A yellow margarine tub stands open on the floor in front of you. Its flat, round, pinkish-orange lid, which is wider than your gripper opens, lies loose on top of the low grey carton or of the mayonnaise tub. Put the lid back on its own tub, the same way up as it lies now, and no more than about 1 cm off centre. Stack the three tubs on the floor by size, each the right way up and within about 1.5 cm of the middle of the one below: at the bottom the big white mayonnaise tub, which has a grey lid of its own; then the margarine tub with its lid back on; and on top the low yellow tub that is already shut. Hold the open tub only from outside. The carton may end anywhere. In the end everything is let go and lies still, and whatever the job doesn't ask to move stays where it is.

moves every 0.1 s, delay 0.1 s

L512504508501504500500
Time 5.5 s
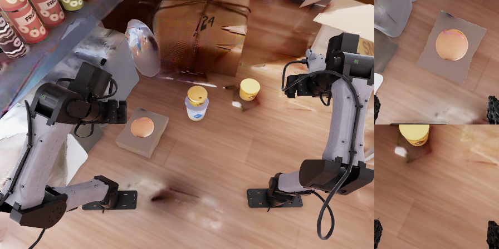C560 R592650366500589547600500500094 L439650344499588548600500501094

L524509517501508500500
L522509516501508500500
L525509520502508499500
L529509523503510499500
L537510526503513499500
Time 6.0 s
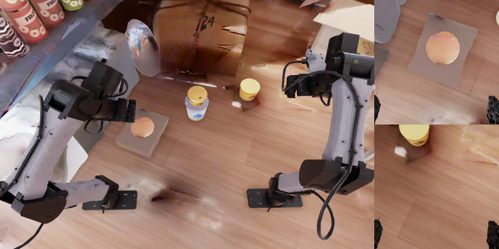C560 R592650366500589547600500500094 L447654349504588548600500492094

L528507520503510499500
L529507521503511499500
L531508521503512499500
L538510525503515499500
L530509519502512499500
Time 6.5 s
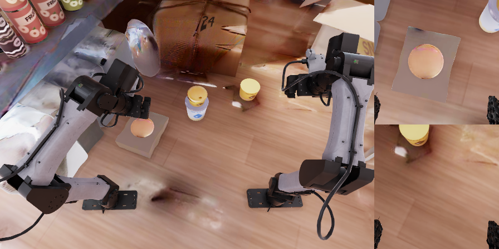C560 R592650366500589547600500500094 L459659358511587548598500478094

L531509520503512499500
L534508521503513498500
L540511525503515498500
L531509519502512499500
L532508519503512499500
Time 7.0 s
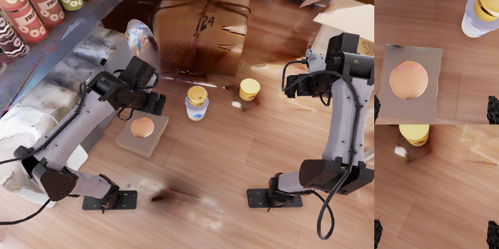C560 R592650366500589547600500500094 L469663365517586548594500467094

L534507520503514498500
L541510524503516498500
L532507519503512498500
L534502520504513497500
L537499522505514497500
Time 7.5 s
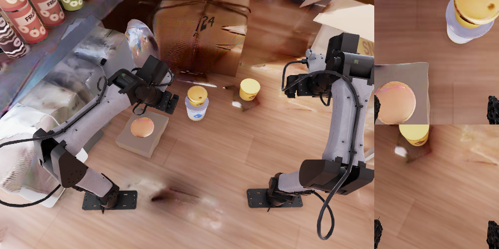C560 R592650366500589547600500500094 L480670372523586545589500454094

L543502527505516497500
L535500520504513497500
L534502520504512497500
L533500521505511496500
L536502523505511496500
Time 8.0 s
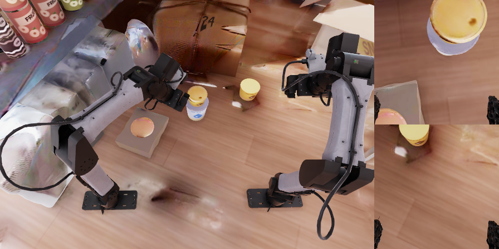C560 R592650366500589547600500500094 L490674379528585544583501445094

L533504520504510497500
L527503517504508497500
L523501515504506497500
L519500513503505497500
L518499512503504497500
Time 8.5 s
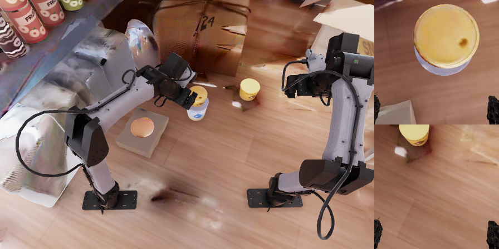C560 R592650366500589547600500500094 L496679384531585543580501440094

L516498510503504497500
L515498509503504497500
L515498509502504497500
L515500509502503497500
L514499508502503498500
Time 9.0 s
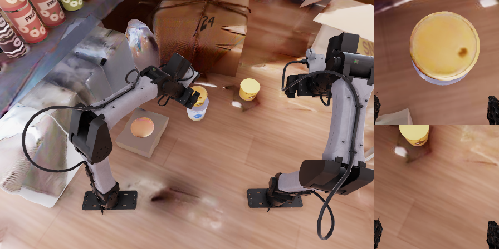C560 R592650366500589547600500500094 L499682387532585543579501439094

L512497506502503498500
L511495505502503498500
L510493504502503497500
L510493504502503497500
L510493503502503498500
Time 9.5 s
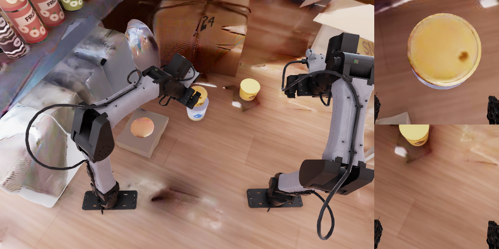C560 R592650366500589547600500500094 L500682387533584543579501439094

L509494503502503498500
L509494503502503498500
L509494503502503498500
L509494503502503498500
L509494503502503498500
L508495503502502498500
L506497502
L504499500
L502500500
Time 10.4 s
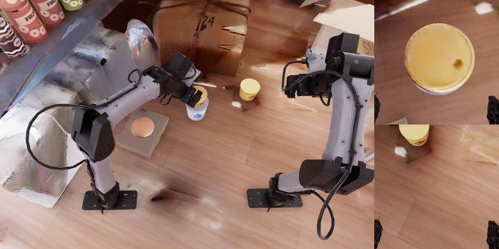C560 R592650366500589547600500500094 L501681388535583544578500437094

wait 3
L507509507
L513518513
L516524517
L516523516
L513515514
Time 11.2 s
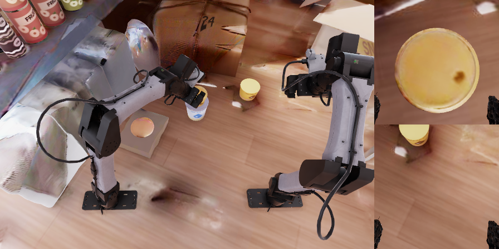C560 R592650366500589547600500500094 L505689392534584542578500437094

L510506511
L508503510
L507504509
L506506508
L505507506
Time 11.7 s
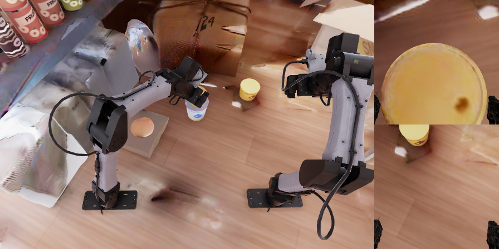C560 R592650366500589547600500500094 L509692395535583543578500437094

L503505504
L504503505
L504504505
L505505506
L503505504
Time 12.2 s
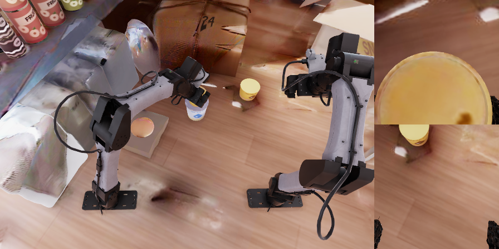C560 R592650366500589547600500500094 L510694397535583543577500437094

L502503503
hold
hold
hold
hold
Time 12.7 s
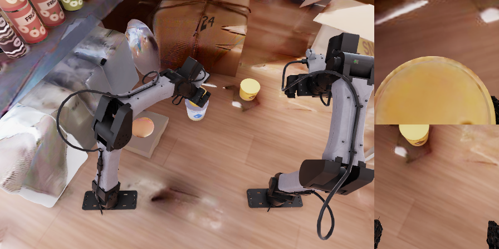C560 R592650366500589547600500500094 L511694398535583543577500437094

hold
L500501500499500500495
L500500500500500500495
L499500500500500500494
L499501499499500500494
L499501499499500500494
L499501499499500501494
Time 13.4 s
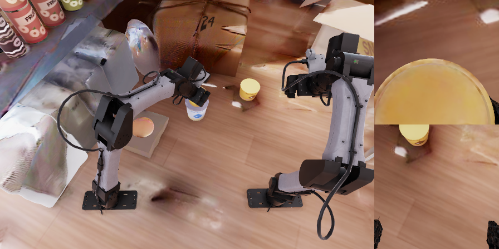C560 R592650366500589547600500500094 L511694398535583543577500437086

L499501499499500501495
L499501499499500500495
R496512508503500500500 L499486495499500501507
R492523517506499500500 L500471493
R492523517507500500500 L500469493499501500500
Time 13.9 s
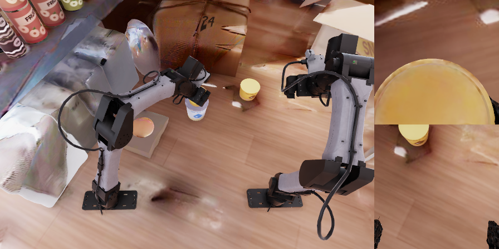C560 R592655367499589545600500501094 L512692398535583543577500436086

R491518523511500500500 L503470483500503500500
R491515529515501500500 L503477471498505502500
R488520531516500500500 L505475462498507502500
R491513527514501500500 L504470467500506500500
R492511530515501500500 L503466467502506498500
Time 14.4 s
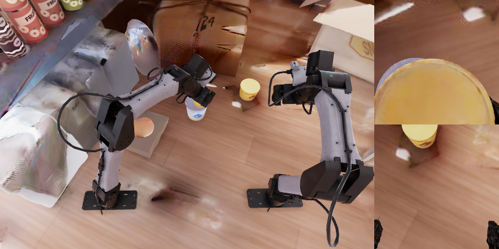C560 R587670373497586550600502504094 L517689390536585538573500431086

R493511532517502500500 L503466465503507497500
R490519533517501500500 L505470458502508498500
R492512528514501500500 L503479463501507499500
R492508531516501500500 L502494465500507500500
R492509534517502500500 L500506467500506500500
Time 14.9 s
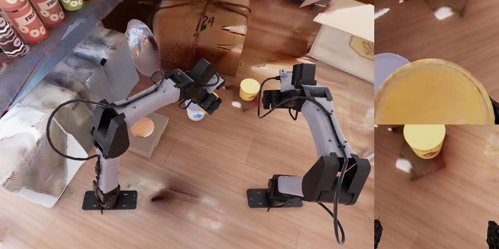C560 R584681382496579561600501505094 L521684377540585535566500425086

R489520535516501500500 L501511466501507499500
R492515529513502500500 L504501475503506497500
R492515532514502500500 L507498479505506495500
R491515535516502500500 L508498482506505493500
R489522537516501500500 L508506479505505494500
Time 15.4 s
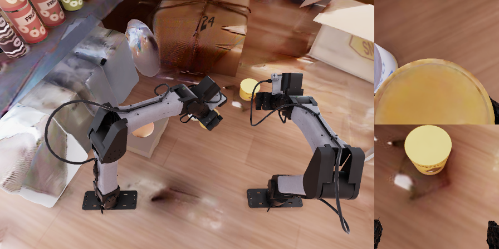C560 R580693390496573568600501506094 L523696366540587529559500420086

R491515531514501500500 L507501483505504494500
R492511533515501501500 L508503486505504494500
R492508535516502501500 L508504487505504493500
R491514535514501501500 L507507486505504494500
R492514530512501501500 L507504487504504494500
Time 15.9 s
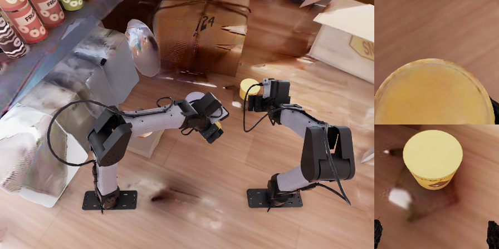C560 R577704398495567574600500507094 L525706359542587527555500416086

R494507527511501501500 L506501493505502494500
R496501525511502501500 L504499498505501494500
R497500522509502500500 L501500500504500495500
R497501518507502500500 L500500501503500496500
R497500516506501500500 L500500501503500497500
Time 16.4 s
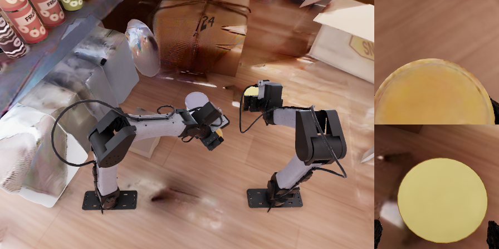C560 R576710405496563577600500506094 L526710356545585527553500415086

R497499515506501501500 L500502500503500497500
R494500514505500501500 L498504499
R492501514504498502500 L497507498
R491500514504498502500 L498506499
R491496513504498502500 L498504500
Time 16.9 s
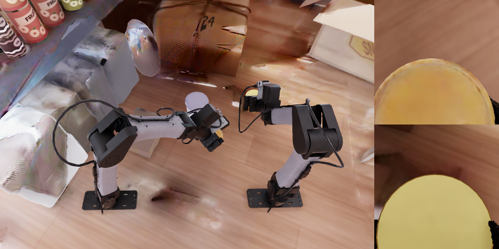C560 R578713407499563578600498503094 L527711356547584528552500415086

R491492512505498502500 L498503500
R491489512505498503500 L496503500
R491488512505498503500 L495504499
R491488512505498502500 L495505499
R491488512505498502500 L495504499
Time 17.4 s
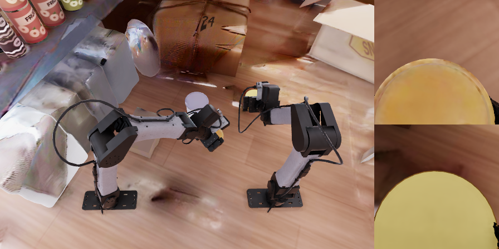C560 R578714407499563578600498503094 L527711356548583529552499415086

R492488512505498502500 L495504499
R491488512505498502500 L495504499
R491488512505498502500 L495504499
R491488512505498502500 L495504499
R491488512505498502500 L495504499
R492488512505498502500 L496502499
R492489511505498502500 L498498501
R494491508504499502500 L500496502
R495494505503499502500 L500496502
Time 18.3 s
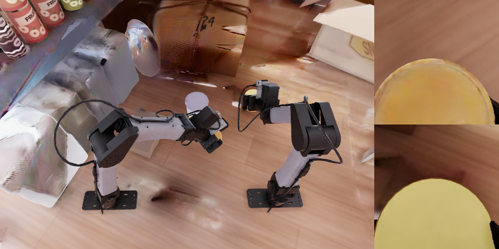C560 R577713409498561579600498503094 L526713356547584528552499415086

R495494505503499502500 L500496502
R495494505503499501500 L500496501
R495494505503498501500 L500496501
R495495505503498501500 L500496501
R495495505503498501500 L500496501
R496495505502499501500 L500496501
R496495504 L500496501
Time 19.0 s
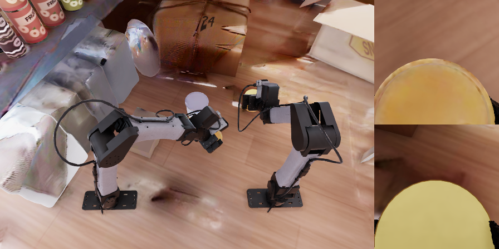C560 R577712409498561579600499503094 L526713356547583528552499415086

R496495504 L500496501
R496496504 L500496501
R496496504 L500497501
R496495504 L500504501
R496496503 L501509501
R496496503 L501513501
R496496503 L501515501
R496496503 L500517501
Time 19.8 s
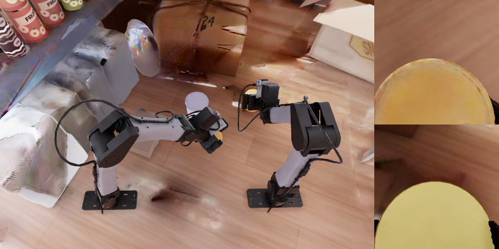C560 R577712409498561579600499503094 L527714356549582529552499415086

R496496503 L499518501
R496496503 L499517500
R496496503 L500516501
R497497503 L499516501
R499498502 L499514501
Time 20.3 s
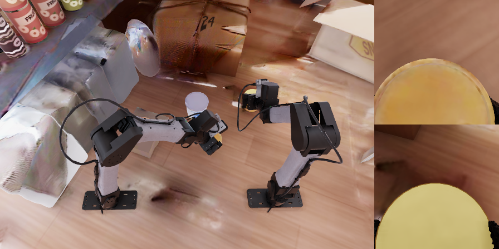C560 R576712410497560580600499504094 L527718356549582529552499415086

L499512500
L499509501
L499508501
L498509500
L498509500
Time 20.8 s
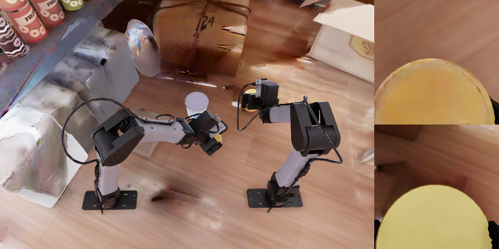C560 R576711410497560580600499504094 L527718356549582529552499415086

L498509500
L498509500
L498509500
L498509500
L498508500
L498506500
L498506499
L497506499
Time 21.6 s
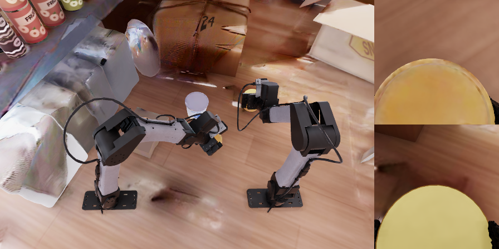C560 R576711410497560580600499504094 L527719356549582530552500415086

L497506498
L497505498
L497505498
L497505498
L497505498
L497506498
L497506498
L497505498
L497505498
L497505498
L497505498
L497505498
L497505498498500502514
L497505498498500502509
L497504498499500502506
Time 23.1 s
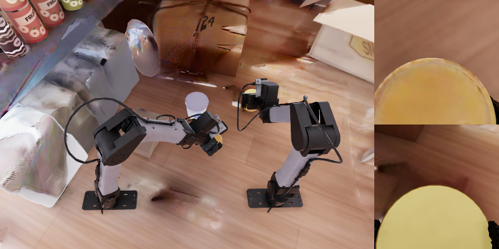C560 R576711410497560580600499504094 L527721356548583529552500415093

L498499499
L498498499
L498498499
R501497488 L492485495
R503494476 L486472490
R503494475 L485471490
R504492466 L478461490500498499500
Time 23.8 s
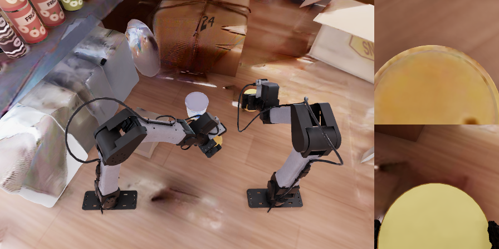C560 R575710407496559581600500505094 L524720355546584529552500415093

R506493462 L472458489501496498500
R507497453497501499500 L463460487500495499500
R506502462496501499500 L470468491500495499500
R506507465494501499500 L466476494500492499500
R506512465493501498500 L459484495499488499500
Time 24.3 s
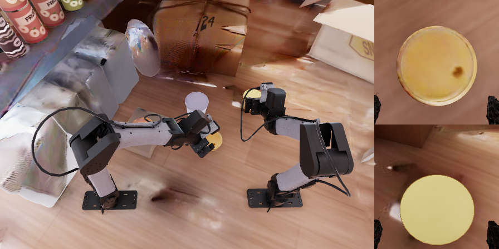C560 R576702398495553584600500506094 L516709351548582531553501415093

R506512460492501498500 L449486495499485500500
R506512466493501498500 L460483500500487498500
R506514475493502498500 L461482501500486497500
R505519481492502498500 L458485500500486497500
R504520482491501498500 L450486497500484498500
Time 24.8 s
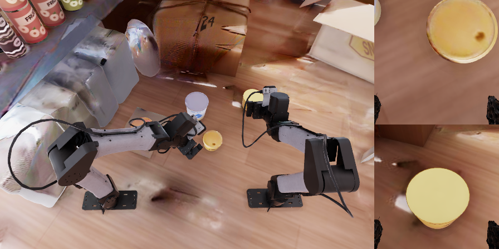C560 R576700392495553585600501506094 L501708349543583537563502423093

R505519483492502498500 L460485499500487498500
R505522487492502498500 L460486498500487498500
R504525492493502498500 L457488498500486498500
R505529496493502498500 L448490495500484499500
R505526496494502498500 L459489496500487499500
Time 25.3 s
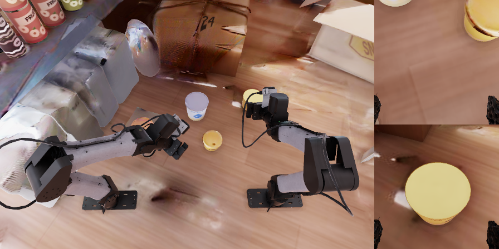C560 R576704392495556582600501506094 L486705348538581544573502432093

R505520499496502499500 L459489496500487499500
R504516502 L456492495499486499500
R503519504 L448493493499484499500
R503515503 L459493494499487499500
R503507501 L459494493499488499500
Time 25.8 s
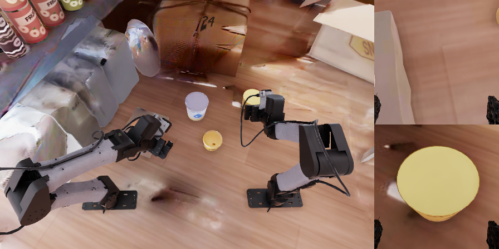C560 R576711394495560580600500506094 L470701348532580551583502444093

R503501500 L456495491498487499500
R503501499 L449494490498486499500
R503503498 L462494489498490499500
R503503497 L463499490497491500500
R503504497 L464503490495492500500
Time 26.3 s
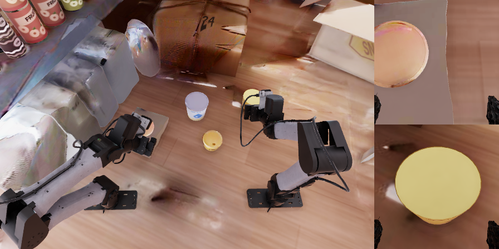C560 R576710395495558581600500506094 L454699349523579556592502460093

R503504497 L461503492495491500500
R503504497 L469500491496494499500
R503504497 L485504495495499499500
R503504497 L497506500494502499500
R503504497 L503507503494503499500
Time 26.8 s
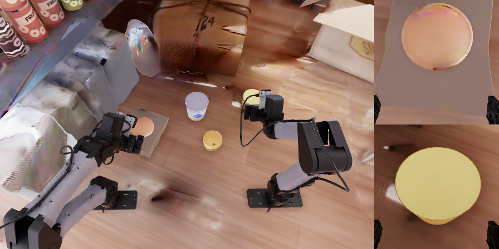C560 R576710395495558581600500506094 L444701349516582555595502470093

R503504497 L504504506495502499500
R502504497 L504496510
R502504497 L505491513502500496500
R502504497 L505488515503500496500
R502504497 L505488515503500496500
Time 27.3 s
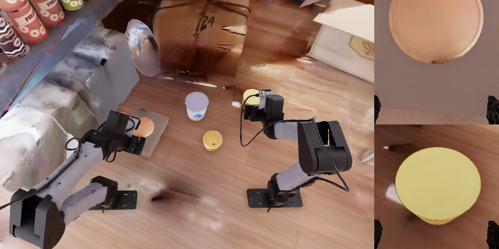C560 R576710395495558581600500506094 L444708350512589544595503468093

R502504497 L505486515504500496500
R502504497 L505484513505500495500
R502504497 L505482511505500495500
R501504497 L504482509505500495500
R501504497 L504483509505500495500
